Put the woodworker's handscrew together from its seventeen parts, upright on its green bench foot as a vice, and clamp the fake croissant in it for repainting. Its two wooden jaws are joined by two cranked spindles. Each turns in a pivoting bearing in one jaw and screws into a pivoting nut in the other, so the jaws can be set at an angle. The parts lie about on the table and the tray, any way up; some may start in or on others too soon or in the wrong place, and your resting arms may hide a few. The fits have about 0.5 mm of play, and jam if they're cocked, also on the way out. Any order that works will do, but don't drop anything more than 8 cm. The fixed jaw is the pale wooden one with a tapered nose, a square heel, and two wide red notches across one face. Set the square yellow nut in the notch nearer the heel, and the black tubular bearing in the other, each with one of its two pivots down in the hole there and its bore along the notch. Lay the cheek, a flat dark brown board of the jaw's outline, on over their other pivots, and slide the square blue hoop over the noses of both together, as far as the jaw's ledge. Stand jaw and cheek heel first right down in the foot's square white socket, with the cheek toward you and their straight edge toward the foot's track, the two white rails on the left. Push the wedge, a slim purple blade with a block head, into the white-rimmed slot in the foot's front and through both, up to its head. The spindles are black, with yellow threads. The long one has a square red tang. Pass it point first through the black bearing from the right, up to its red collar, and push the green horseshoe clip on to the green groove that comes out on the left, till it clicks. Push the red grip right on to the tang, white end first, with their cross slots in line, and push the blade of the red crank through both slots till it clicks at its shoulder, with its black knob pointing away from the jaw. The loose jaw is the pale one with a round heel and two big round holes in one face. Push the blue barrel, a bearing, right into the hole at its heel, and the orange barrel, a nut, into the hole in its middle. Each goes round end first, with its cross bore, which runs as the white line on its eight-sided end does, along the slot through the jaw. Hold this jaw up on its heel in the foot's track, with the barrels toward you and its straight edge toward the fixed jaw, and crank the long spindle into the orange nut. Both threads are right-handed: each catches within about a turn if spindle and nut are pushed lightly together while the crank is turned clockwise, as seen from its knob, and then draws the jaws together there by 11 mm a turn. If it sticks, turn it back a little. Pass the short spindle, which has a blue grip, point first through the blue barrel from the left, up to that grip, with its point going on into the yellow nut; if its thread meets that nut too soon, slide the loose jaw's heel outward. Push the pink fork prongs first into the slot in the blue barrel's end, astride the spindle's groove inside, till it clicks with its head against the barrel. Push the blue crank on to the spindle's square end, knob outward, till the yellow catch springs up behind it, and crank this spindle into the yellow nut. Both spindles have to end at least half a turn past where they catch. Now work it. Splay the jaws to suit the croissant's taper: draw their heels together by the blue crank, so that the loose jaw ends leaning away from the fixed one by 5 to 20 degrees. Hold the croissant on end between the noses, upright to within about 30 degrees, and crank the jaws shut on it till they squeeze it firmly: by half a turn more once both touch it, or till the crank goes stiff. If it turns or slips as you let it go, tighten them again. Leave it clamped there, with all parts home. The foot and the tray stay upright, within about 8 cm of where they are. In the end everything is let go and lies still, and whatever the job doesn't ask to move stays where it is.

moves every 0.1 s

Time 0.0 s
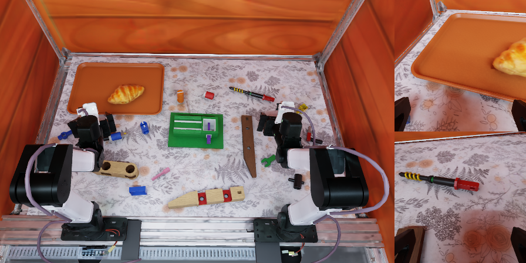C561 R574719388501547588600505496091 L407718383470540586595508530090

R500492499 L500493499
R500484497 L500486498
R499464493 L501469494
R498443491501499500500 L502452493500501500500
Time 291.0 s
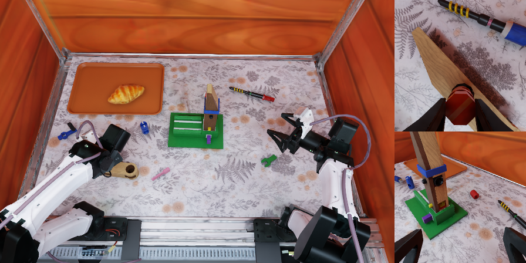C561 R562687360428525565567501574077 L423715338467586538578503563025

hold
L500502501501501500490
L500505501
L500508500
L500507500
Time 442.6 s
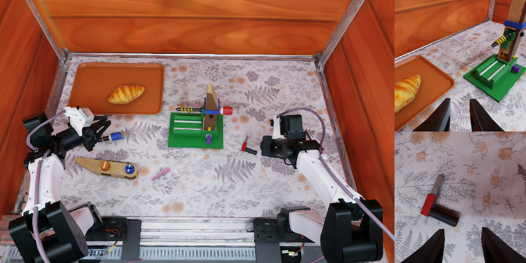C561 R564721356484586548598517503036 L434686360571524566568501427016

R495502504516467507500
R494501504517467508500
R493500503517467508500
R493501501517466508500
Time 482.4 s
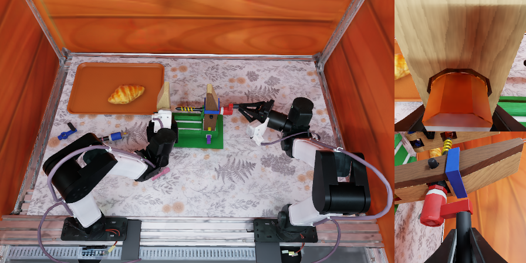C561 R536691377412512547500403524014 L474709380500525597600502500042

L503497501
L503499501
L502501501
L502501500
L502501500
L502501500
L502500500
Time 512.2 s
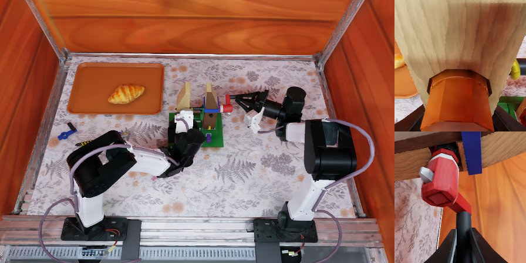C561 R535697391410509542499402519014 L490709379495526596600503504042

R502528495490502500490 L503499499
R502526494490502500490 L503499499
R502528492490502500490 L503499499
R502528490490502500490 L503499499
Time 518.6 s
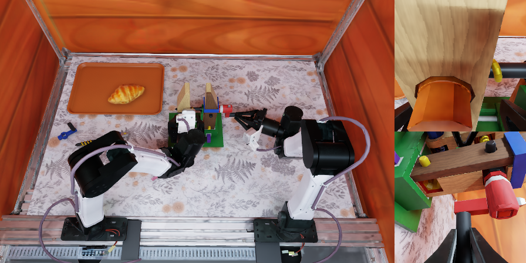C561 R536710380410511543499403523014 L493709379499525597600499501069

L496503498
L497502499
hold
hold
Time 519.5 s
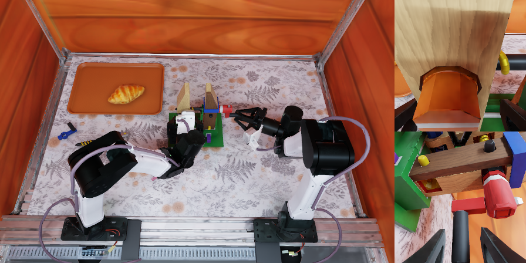C561 R536709381410510543499403523035 L492710379498526596600501502069

hold
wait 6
R505501497 L501498495
R509500495 L501497490
R519498488 L500495480499500500500
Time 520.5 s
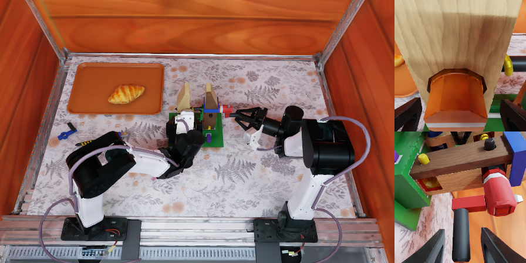C561 R536709381410510543500403523035 L491709378498526597600502502069

R528497483 L499494472498501500500
R529494478496500502500 L496497469494504503492
R525489476493499504500 L492501473490506505492
R515486477488500507500 L485507481485508509495
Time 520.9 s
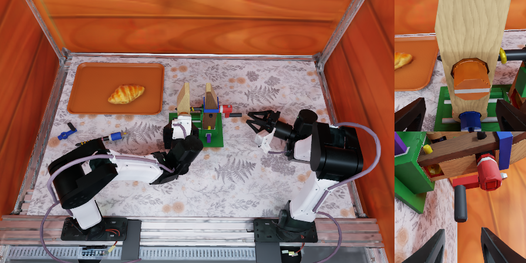C561 R547708378412510547503403526035 L488705370499529596600506499062

R510486479483502509500 L485513484481511512500
R506487480478504512500 L484519485478513515500
R506486481475505513500 L482522486477514517500
R507487483474506514500 L482524485476515518500
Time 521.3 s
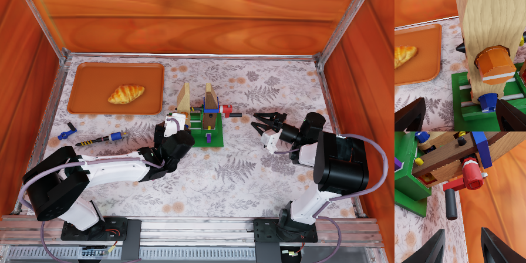C561 R550703374414509549513409540035 L482705367503545589598516489062

R508487484473507514500 L483522484476516518500
R508489485472507515500 L485519484476517517500
R508491485471508515500 L486515484476517517500
R508492486471508515500 L489510485477517515500
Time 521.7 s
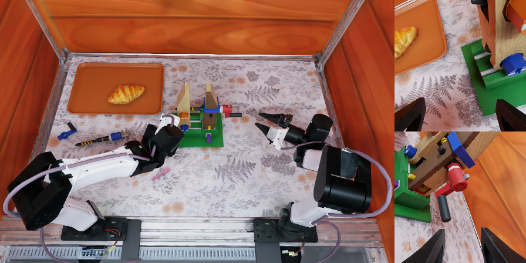C561 R552699371415509553525420555035 L474710364503561579593527475062

R508493486471509515500 L490507486478517514500
R509493486471510515500 L488506485478517514500
R509495486470510515500 L487506484477517514500
R510496486470510514500 L487506484477517514500
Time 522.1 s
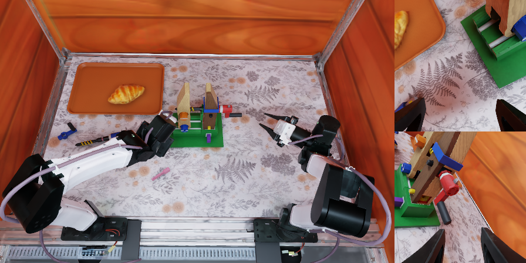C561 R555693367419511557541440569035 L467712361501577563583535456062

R510497487469510515500 L486505484477517514500
R510495488470510514500 L485506483477517514500
R510492489471510514500 L484508482476517515500
R510489490472510514500 L484511481475517515500
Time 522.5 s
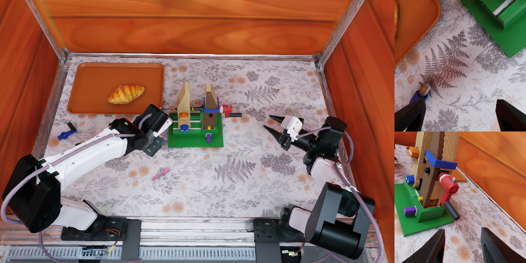C561 R558691364422515561553465577035 L460711359497587549571536440062

R509489489473510514500 L484513481474516516500
R508490488473510513500 L483513481474516515500
R508491488474509513500 L482511482474516515500
R506492489479508510500 L481509488474515515500
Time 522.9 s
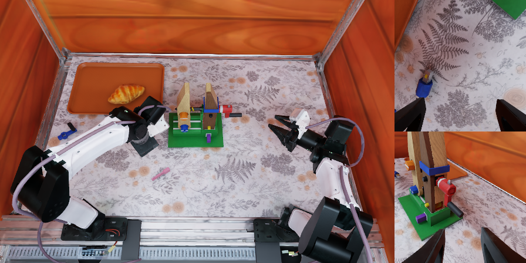C561 R561688362425520564563490577035 L454713356488594533558533425062

R504495490483506508500 L480509494474515515500
R501498491488504505500 L480509505474515515500
R501497494493503503500 L479508512473515515500
R501496495497502501500 L479507518473515515500
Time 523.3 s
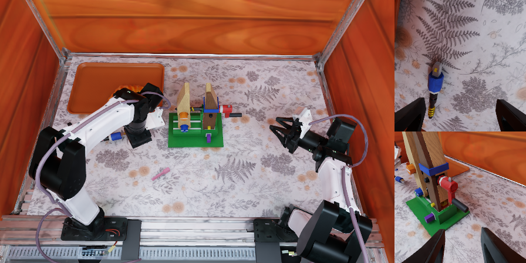C561 R562688361426523563566503575035 L447715362477596516544525414062

R501494496 L478507519473515516500
R501493496 L476508516474515516500
R500493496 L476508511475514516500
R500493497 L478507504478511513500
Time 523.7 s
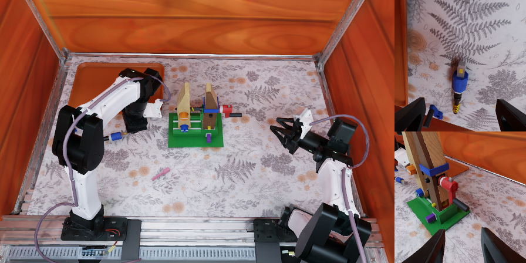C561 R562687360427524564566503575035 L441716372467594504531515406062

R500496499 L481510497481509511500
L483512493484507509500
L485514492486505508500
L488514494487504506500
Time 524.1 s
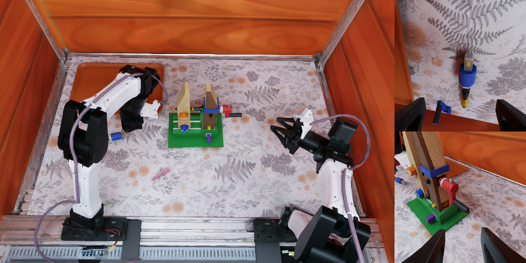C561 R562687359427524564567503575035 L437718374461592499525510404062

L491513494488503505500
L492513494490502504500
L493513492491501504500
L493514492491501503500
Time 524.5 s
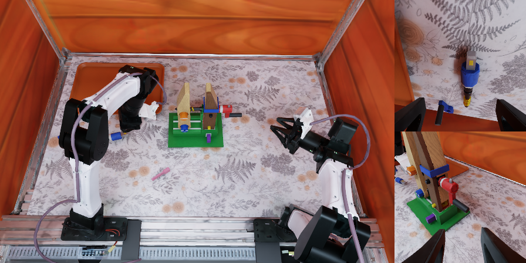C561 R562687359427524564567503575035 L435719374459591498523508403062

L494517491491501503500
L495517491491501503500
L497516491492500503500
L498515492493500503500
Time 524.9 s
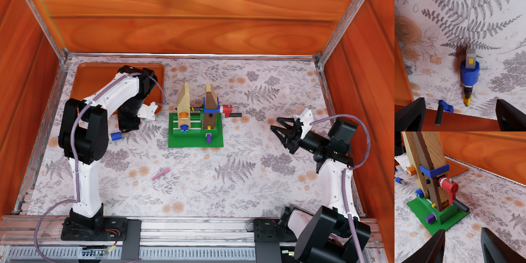C561 R562687359427524564567503575035 L434720374459591497522507403062

L498515492493500503500
L498515492493500502500
L499514493493500502500
L499512493493500502500
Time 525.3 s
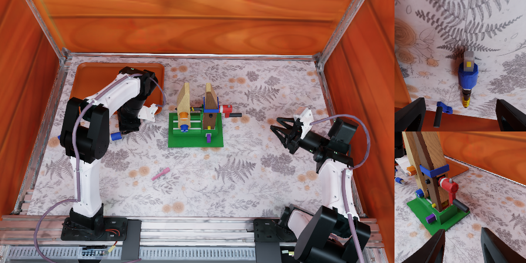C561 R562687359427524564567503575035 L434722373458590494522504403062

L499507494495500501500
L500502495497500501500
L500498496
L500498496
L499498496
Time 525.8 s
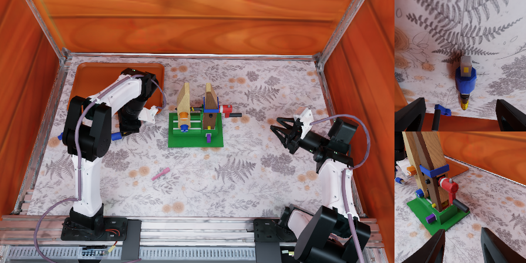C561 R562687359427524564567503575035 L434724373457590492522502403062

L500498497
L500498497
L500499498
hold
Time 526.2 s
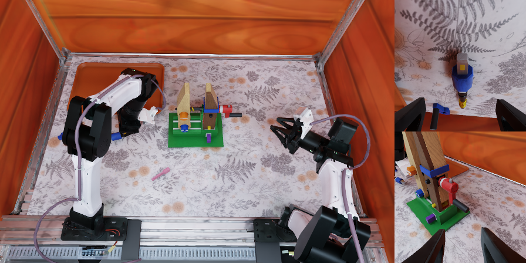C561 R562687359427524564567503575035 L433724372456589491522501402062

hold
hold
L503494501499500499493
L505488501498501499493
L504489502498502499500
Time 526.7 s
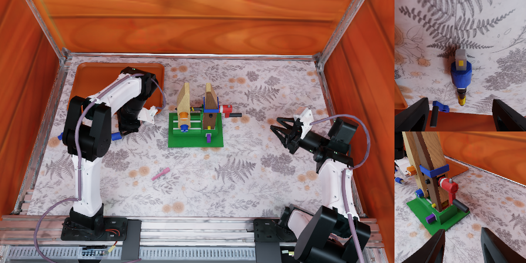C561 R562687360427524564567503575035 L433722372456589490522500402056

L503493502497503498500
L501501499497503498500
L500505500498503498500
L500508500499502498500
